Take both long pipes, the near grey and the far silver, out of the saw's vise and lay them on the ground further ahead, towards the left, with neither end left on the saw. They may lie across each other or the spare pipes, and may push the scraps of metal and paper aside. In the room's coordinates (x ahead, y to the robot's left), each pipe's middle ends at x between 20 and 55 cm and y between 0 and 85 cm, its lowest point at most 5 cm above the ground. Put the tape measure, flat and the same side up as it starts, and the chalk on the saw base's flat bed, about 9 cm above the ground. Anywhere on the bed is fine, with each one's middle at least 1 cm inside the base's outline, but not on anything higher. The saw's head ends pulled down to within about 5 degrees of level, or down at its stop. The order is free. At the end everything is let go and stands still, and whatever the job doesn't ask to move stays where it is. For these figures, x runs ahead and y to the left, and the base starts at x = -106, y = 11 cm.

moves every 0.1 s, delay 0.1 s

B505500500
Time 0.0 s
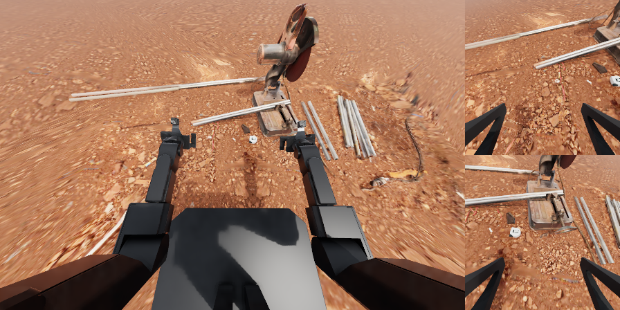C561 R573627346509554583599485499099e579603229 L437624347491551586599513502099e431603229

B510501501
B515501502
B519501502
B520502502
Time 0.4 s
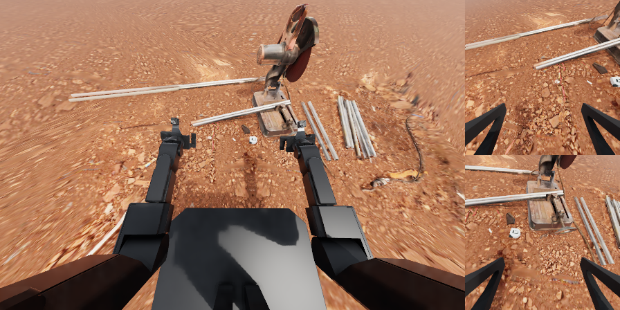C561 R573627346509554583599485499099e579603228 L437624347491551586599513502100e431603229

B520502501
B520502501
B520502502
B520502503
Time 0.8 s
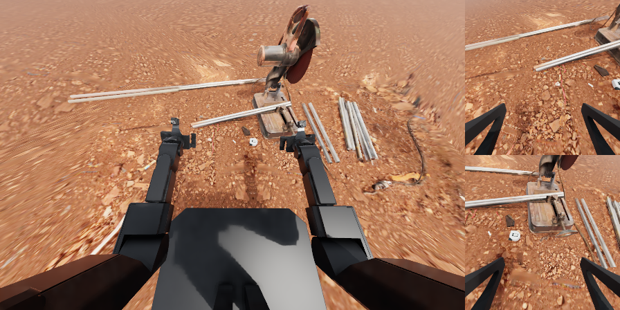C561 R573627346509554583599485499099e579603228 L437624347491551586599513502100e431603229

B520502503
B520502502
B521502502
B521502502
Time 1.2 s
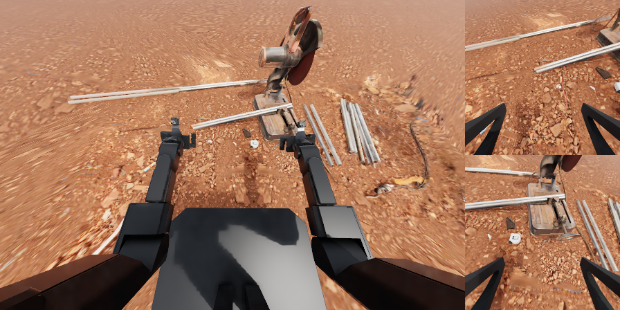C561 R573627346509554583599485499099e579603228 L437624347491551586599513502100e431603229

B521502502
B521502502
B520502503
B520502503
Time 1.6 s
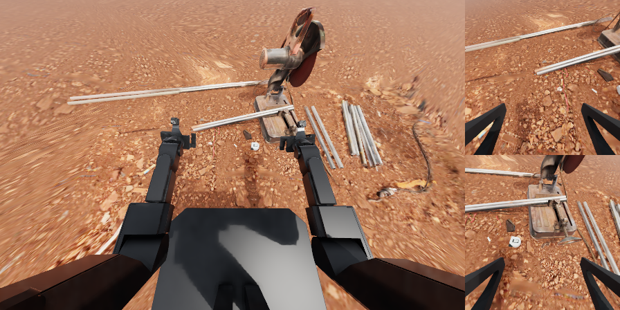C561 R573627346509554583599485499099e579603228 L437624347491551586599513502100e431603229

B520502502
B520502502
B520502502
B520502503
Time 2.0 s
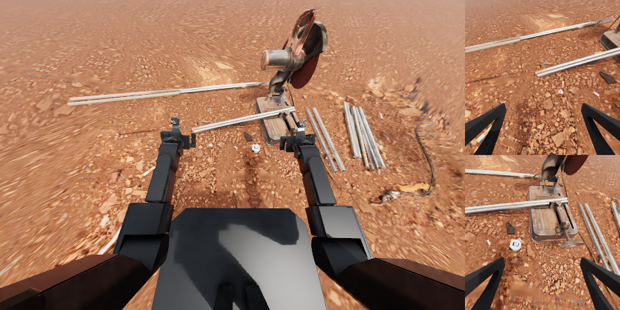C561 R573627346509554583599485499099e579603228 L437624347491551586599513502100e431603229

B520502503
B520502502
B520502502
B521502502
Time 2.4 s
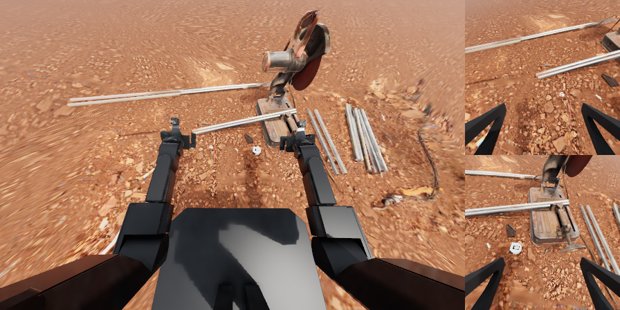C561 R573627346509554583599485499099e579603228 L437624347491551586599513502100e431603229

B521502503
B521502503
B520502502
B520502502
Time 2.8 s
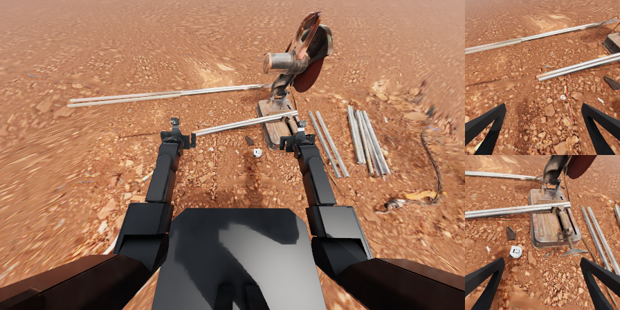C561 R573627346509554583599485499099e579603228 L437624347491551586599513502100e431603229

B520502502
B520502502
B520502503
B520502503
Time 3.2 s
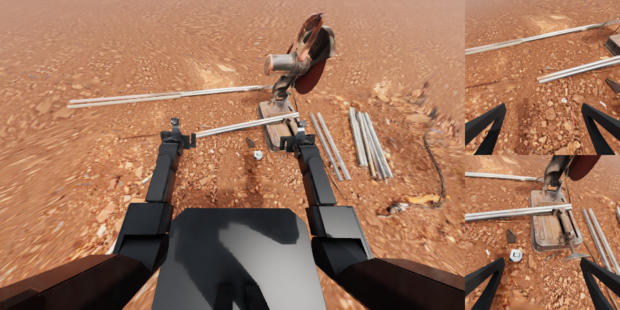C561 R573627346509554583599485499099e579603228 L437624347491551586599513502100e431603229

B520502502
B521502502
B521502502
B521502502
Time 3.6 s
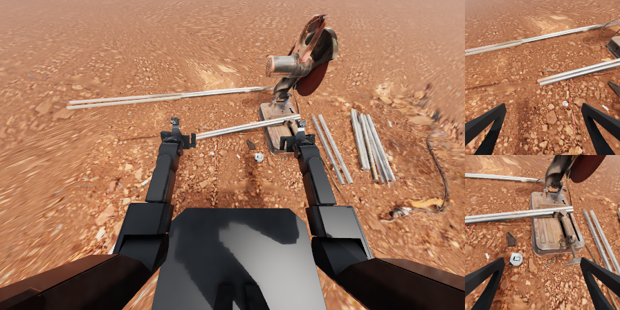C561 R573627346509554583599485499099e579603228 L437624347491551586599513502100e431603229

B520502503
B520502503
B520502502
B520502503
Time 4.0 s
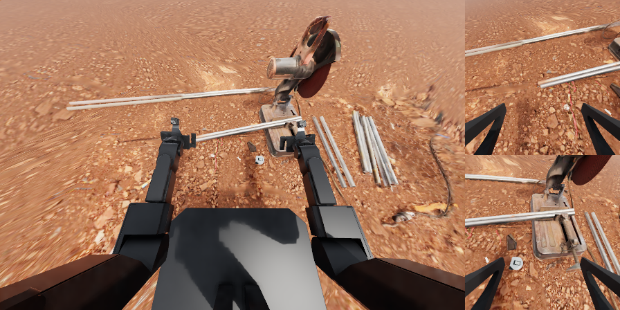C561 R573627346509554583599485499099e579603228 L437624347491551586599513502100e431603229

B520502502
B520502502
B520502502
B521502502
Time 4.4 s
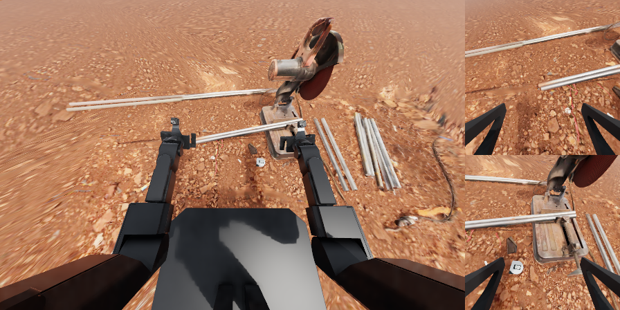C561 R573627346509554583599485499099e579603228 L437624347491551586599513502100e431603229

B521502503
B521502503
B521502502
B520502502
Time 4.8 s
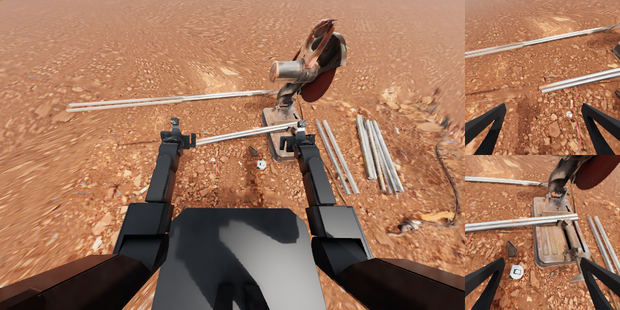C561 R573627346509554583599485499099e579603228 L437624347491551586599513502100e431603229

B520502502
B520502503
B520502502
B520502503
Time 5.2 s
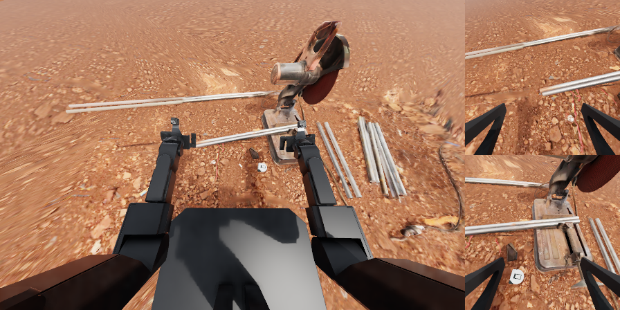C561 R573627346509554583599485499099e579603228 L437624347491551586599513502100e431603229

B520502503
B520502502
B520502502
B521502502
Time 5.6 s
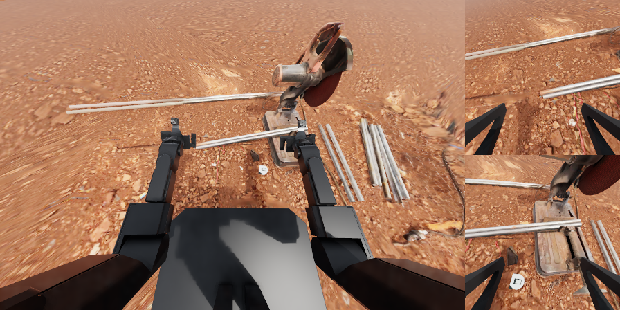C561 R573627346509554583599485499099e579603228 L437624347491551586599513502100e431603229

B521502502
B521502503
B520502502
B520502502
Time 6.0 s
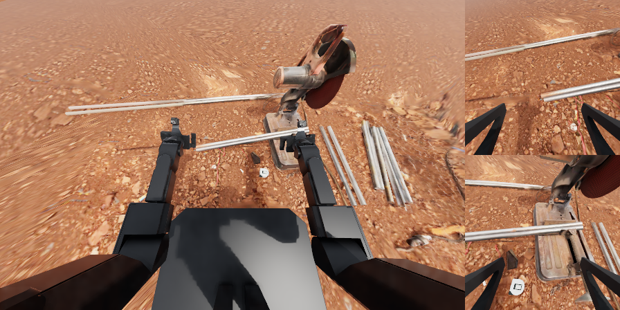C561 R573627346509554583599485499099e579603228 L437624347491551586599513502100e431603229

B520502503
B520502503
B520502502
B520502502
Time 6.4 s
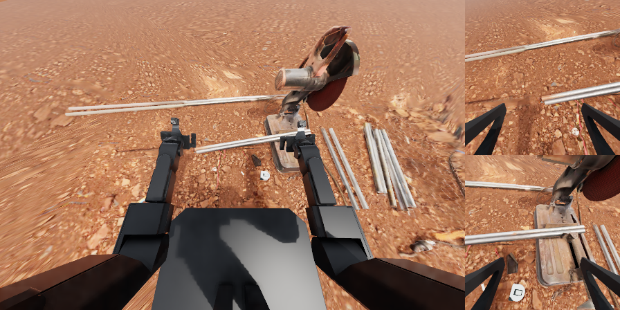C561 R573627346509554583599485499099e579603228 L437624347491551586599513502100e431603229

B520502502
B521502502
B521502503
B521502503
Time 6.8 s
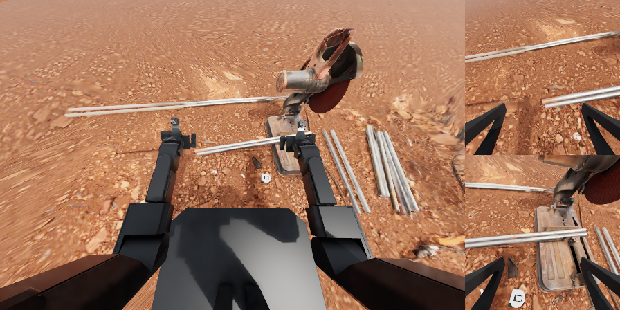C561 R573627346509554583599485499099e579603228 L437624347491551586599513502100e431603229

B521502503
B520502502
B520502502
B520502502
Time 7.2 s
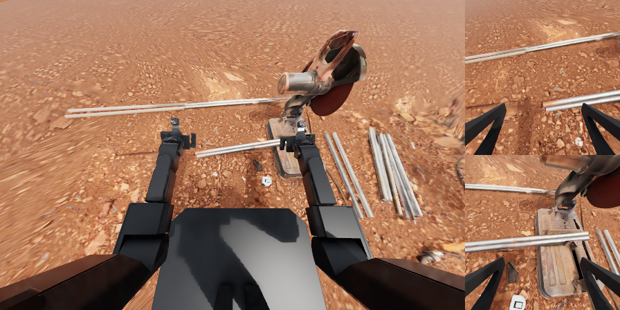C561 R573627346509554583599485499099e579603228 L437624347491551586599513502100e431603229

B520502502
B520502502
B520502503
B515502502
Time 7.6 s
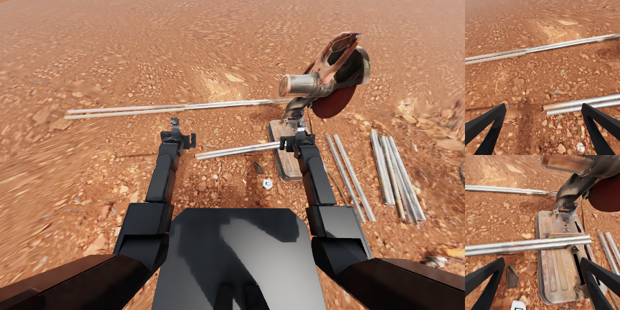C561 R573627346509554583599485499099e579603228 L437624347491551586599513502100e431603229

B511501501
B506501501
hold
hold
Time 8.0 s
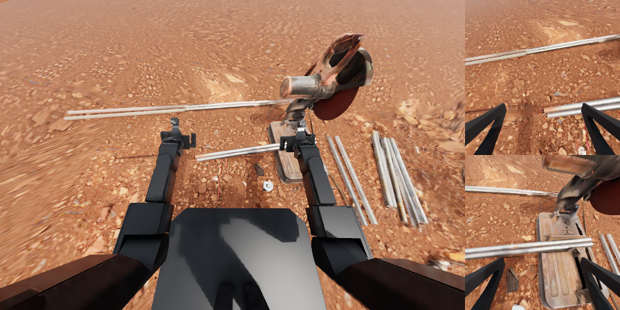C561 R573627346509554583599485499099e579603228 L437624347491551586599513502100e431603229

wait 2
R498510494494501501491
R496520488488502502491
R494527485486503503500
R490532483485503504500
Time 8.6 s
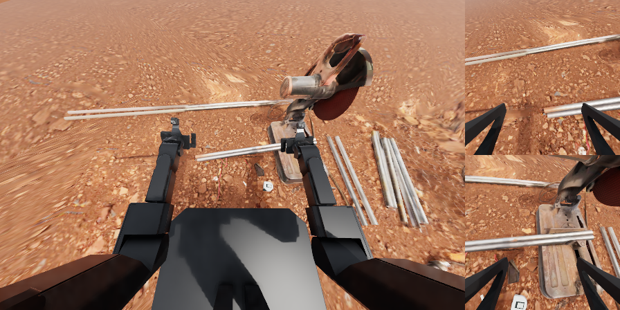C561 R573631343510563577599486499090e578603228 L437624347491551586599513502100e431603229

R489534482483503505500
R491534482483503504500
R491534482484504504500
R490533482483504504500
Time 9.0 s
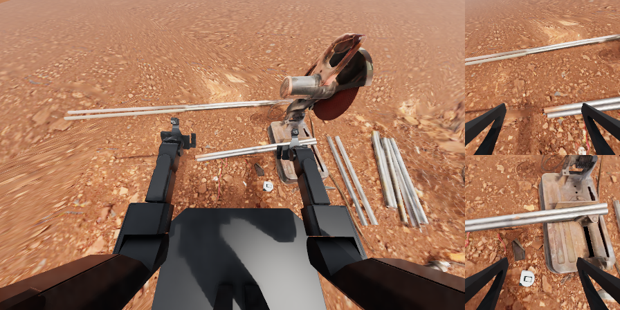C561 R570644335510579560599490497090e575604229 L437624347491551586599513502100e431603229

R489532483483503504500
R491530486484503504500
R491532484484503504500
R491532483483504504500
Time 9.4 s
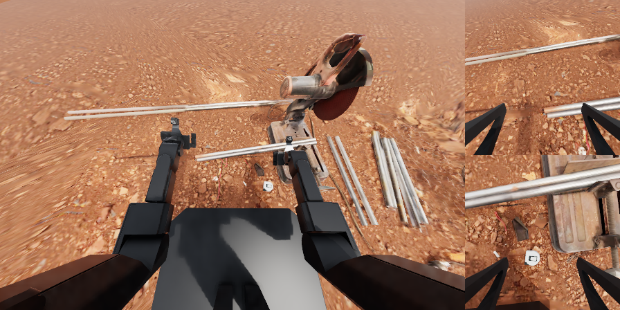C561 R567656328508591539600493495090e573604231 L437624347491551586599513502100e431603229

R490533482483504505500
R490532483483504505500
R491532482483504504500
R491533482483504504500
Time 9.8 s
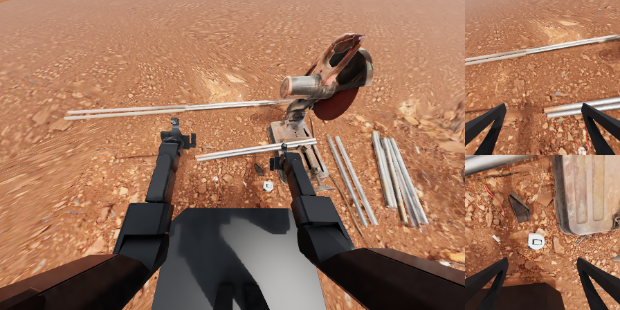C561 R565668321505598517600496492090e570604236 L437624347491551586599513502100e431603229

R490533480482503504500
R490533480482503504500
R490533481483504504500
R490534481484504504500
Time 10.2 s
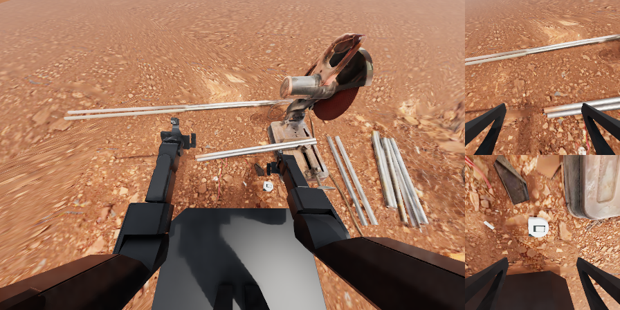C561 R563680314502600494599497488090e569602244 L437624347491551586599513502100e431603229

R491536485487503503500
R492537487490502503500
R493523488492501502500
R495521487494500501500
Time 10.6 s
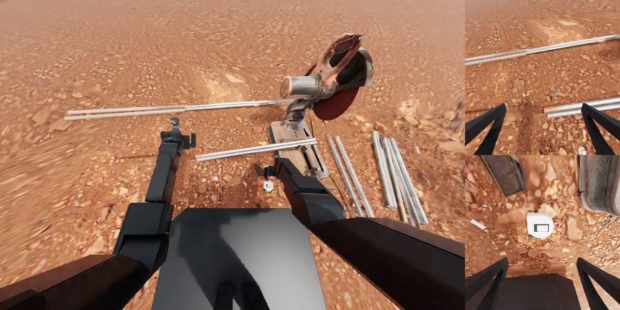C561 R561693311499598481599498485090e568596259 L437624347491551586599513502100e431603229

R496518492
R496515487493501502500
R498511492496501501500e501502511
R499515495
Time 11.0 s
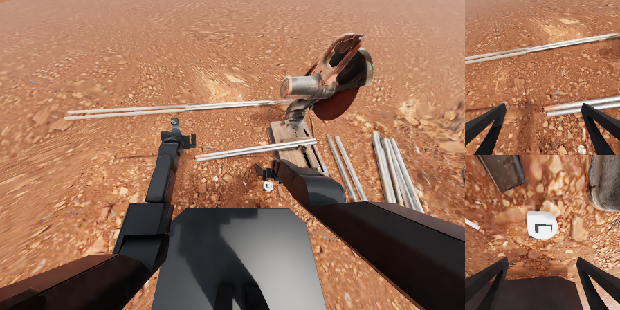C561 R560697310498598480599499485090e568592268 L437624347491552585599513502100e431603229

R501514495
R501512499e501501514
R501512500e501501514
R502509498
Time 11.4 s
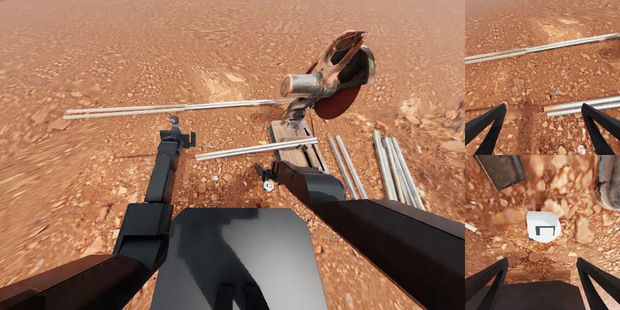C561 R559698309498598479599499485090e568590270 L437622347491552585599513502100e431603229

R502510497 L500497501
R502511496 L500497501
R502511497 L500496502
R502511498 L499497502
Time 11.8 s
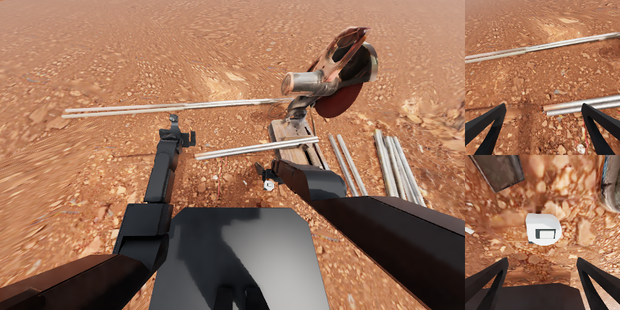C561 R559698309498598479599499485090e568589272 L438620347491552585599513502100e431603229

R502511499 L498497502
R502511499 L498497502
R502511499 L498497502
R502508499 L499498501
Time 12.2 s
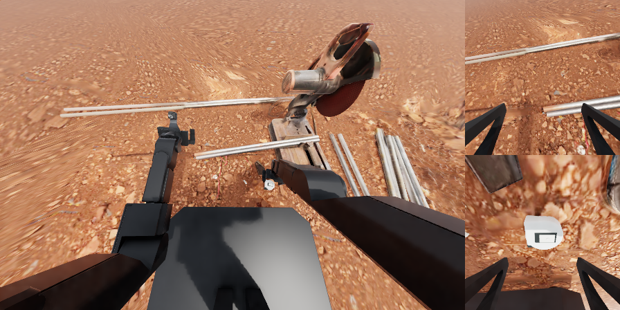C561 R559698309498598479599499485090e568589272 L438616347491551585599513502100e431602229

R502504499
R502502500
hold
hold
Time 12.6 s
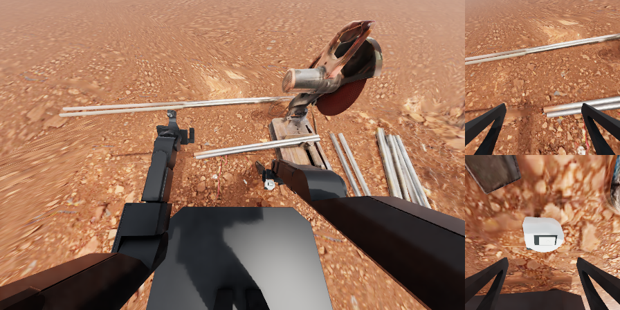C561 R559698308498598478599499485090e568589272 L438615347491551586599513502100e431603230

hold
hold
hold
hold
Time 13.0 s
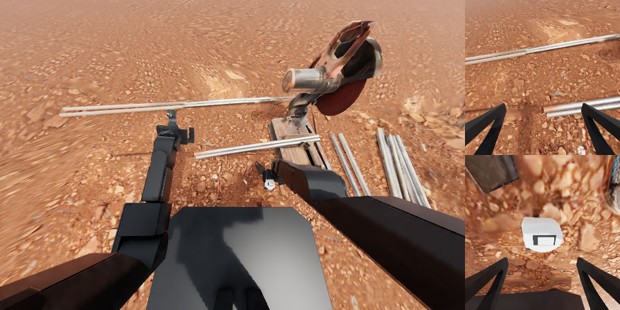C561 R560698308498598478599499485090e568589272 L438614347491551586599513502100e431603230

hold
R500506500502501500500
R500509500
R500509499
R500513498501501500500 L500502500
R500514498 L500503500
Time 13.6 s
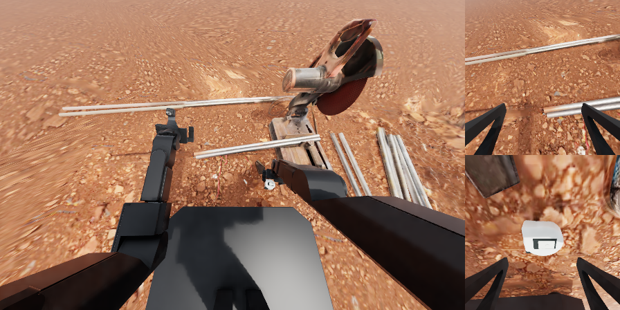C561 R560698309498598480599499485090e568589271 L438613347491551586599513502100e431603230

R500515498502501500500
R501514501503502500500
R500512500
R500512501
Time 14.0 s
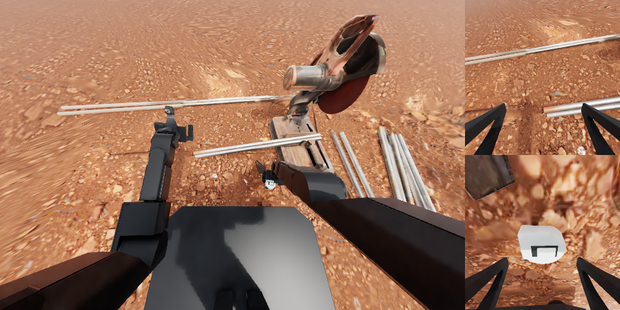C561 R560700308498598482599499483090e568590270 L438610347491551585599513502100e430602231

R500512502502501500500
R500512502503502500500
R499512500
R500511499
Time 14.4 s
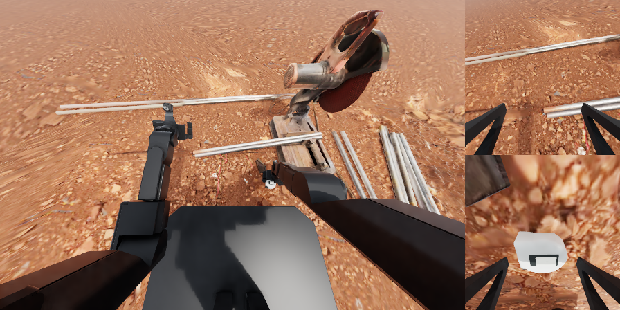C561 R560700308498599484598499482090e568590270 L438607347491551586599513502100e430602231

R500510501502501500500
R500510502
R499506499e500508496
R499505497e500507495
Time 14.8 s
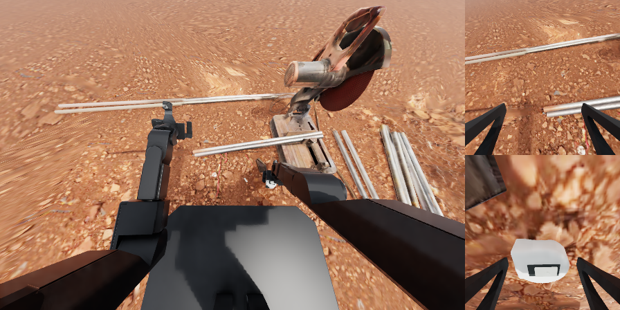C561 R561701309500599487599498484090e568590269 L438605347491551586599513502100e430602232

R494503497499504503500
R497502498
R498502498
R499502498
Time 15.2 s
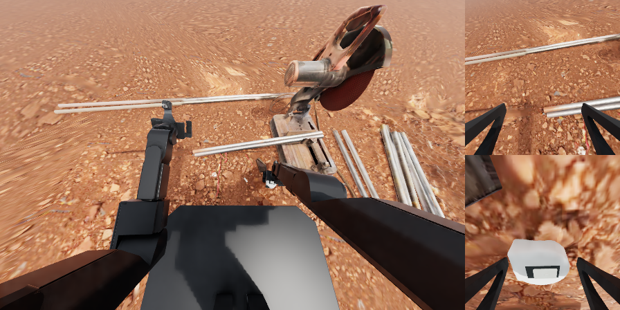C561 R561701309498599487598499481090e568591268 L438605347491551586599513502100e430602232

R499502499
hold
hold
R500500502
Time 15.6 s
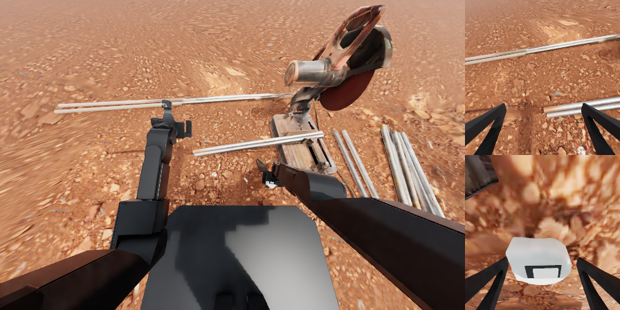C561 R560701308497599486598500481090e568591268 L438605347491551586599513502100e430602232

R500500502
hold
hold
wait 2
R500501500500500500460
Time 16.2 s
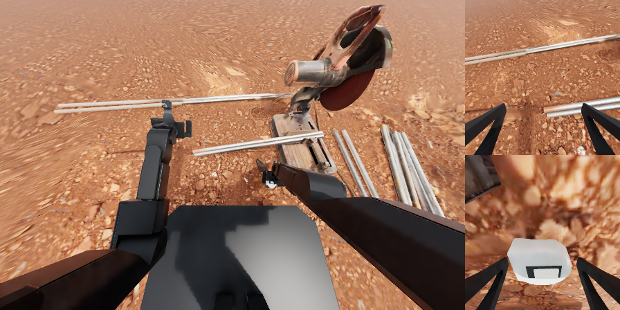C561 R560701308497599486598500481090e568591269 L438605347491551586599513502100e430602232

R500501500500500500460
R500501500500500500460
R500501500500500500460
R500501500500500500460
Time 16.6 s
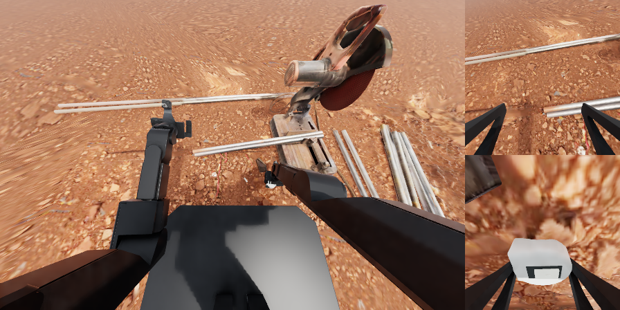C561 R560701308497599486598500481063e568591268 L438605347491551586599513502100e430602232

R500501501500500500460
R501497504505500499490
R501493508510501498490
R498480508511500499490
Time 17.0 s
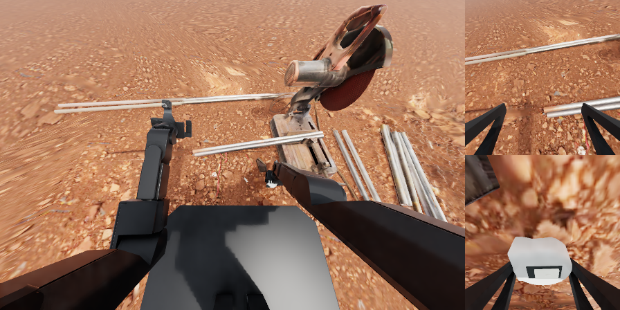C561 R563700308499599489598499479063e568595261 L437605347491551586599513502100e430602232

R489466507505499501490
R490445515504499501490
R494431522504499500490
R506434522503499500490
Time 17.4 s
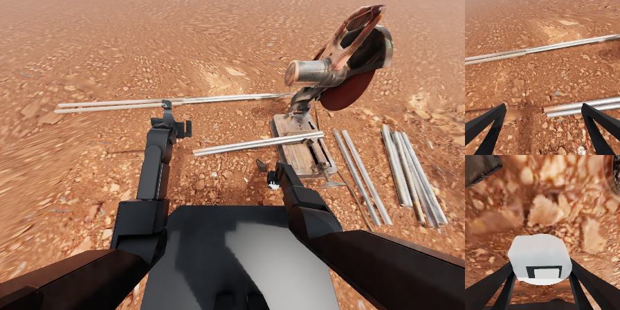C561 R562685306497599483598500479063e566603244 L437605347491551586599513502100e430602232

R514442523503499500490
R524464520
R535479520502500499490e526494512
R537489519e529491518
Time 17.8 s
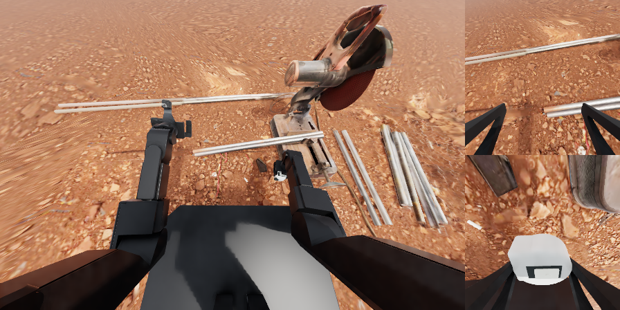C561 R567671311496599484598501480063e568603242 L437605347491551586599513502100e430602232

R537494521500499499490
R530500516498499501490
R529502513497500501490
R531501513
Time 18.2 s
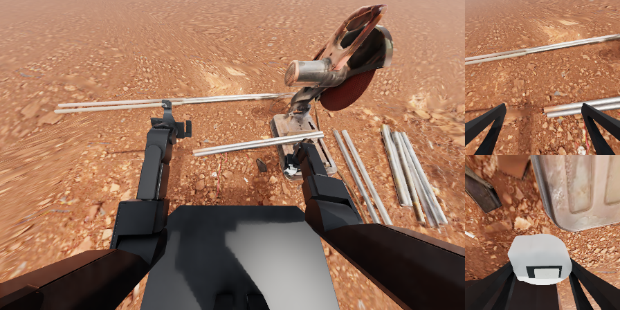C561 R583668319496598483598501481063e580597252 L437605347491551586599513502100e430602232

R534501514498500500490
R534501514497500501490
R532501513497501501490
R519501506
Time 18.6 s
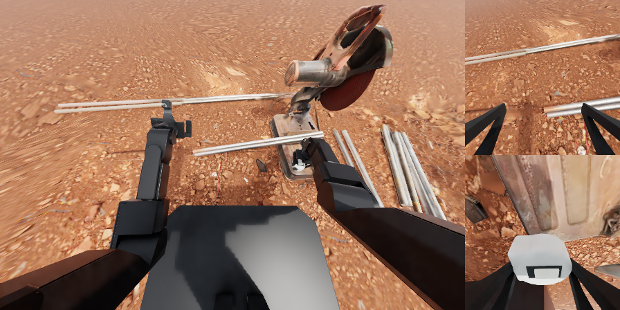C561 R597667326496598482598501481063e587589262 L437605347491551586599513502100e430602232

R513509502
R511517503500499500490
R511515500
R510512499499500499490
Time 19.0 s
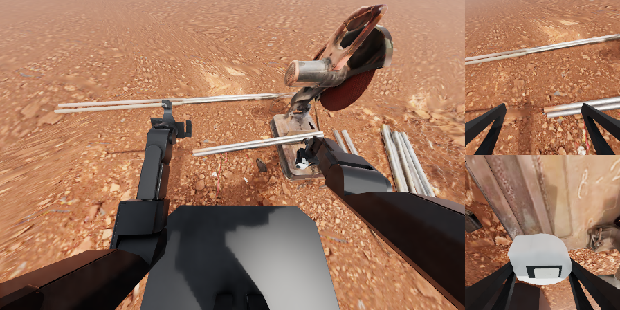C561 R601671329495599484598502480063e591582270 L437605347491551586599513502100e430602232

R504513494
R498520491500498499490
R498520492 L499502501
R497514491e500502506 L499504499
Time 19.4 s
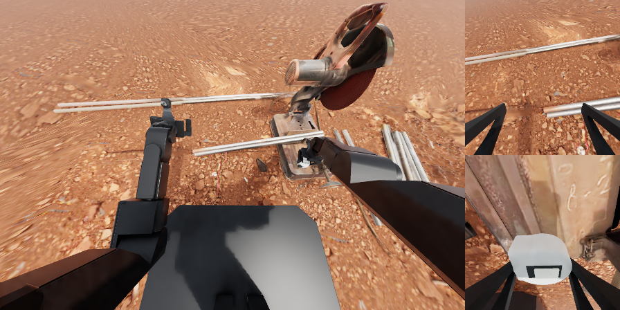C561 R603674327496599484598501480063e593576276 L438603347491551585599513502100e430602233

R499508503501499499490 L499502500
R500507506
R499509501501499499490
R499508500
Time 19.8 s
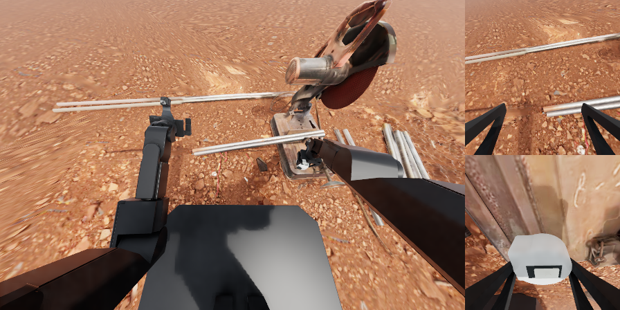C561 R603674329496599486598501481063e593574278 L438601347491551585599513502100e430602233

R499505499 L498502500
R499504498 L498501500
R499503499 L499501500
R498502499
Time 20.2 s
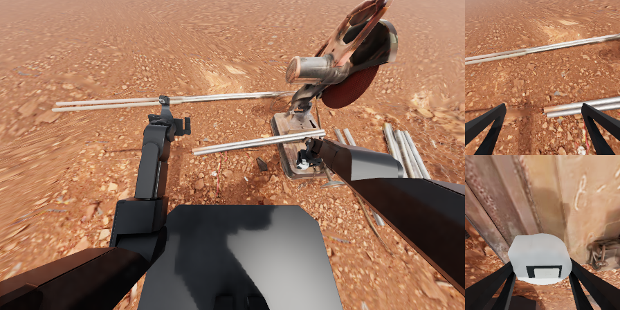C561 R603674329497599487598501481063e593575277 L437600347491551586599513502100e429602233

R499502500
R499502501
hold
hold
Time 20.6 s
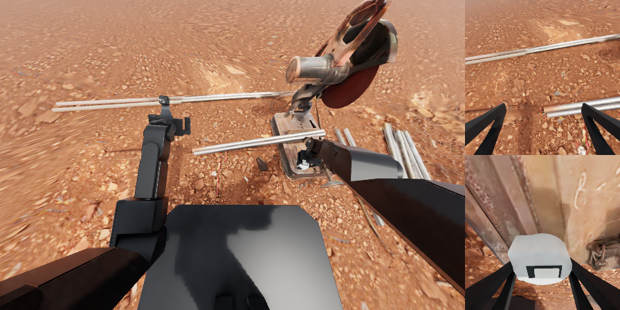C561 R604674329497599486598500481063e593575277 L437600347491551586599513502100e429602233

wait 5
R499501500500500501518
R499501500500500501518
R499501499500500500516
R499502499
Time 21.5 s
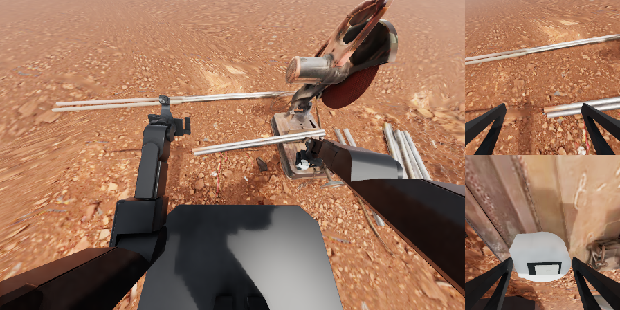C561 R604674329497599486598500481078e593575277 L437600347491551586599513502100e429602233

R499501500
hold
hold
R501499502505499499500
